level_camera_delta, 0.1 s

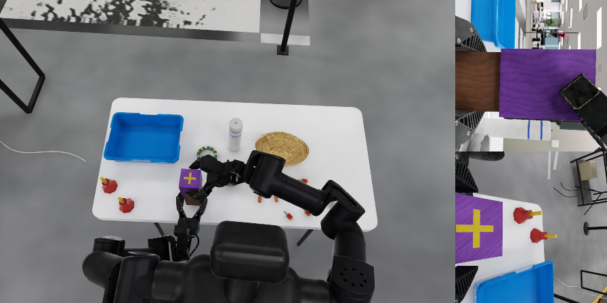R -131 1098 413, -76 64 5, 6 0 100, 95. L -123 1208 415, 7 -1 100, 100 -1 -7, 65. Camera 1298, 1 90 44, 100 -1 0

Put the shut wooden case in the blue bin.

R501500500500500500501 L499500500500500500487
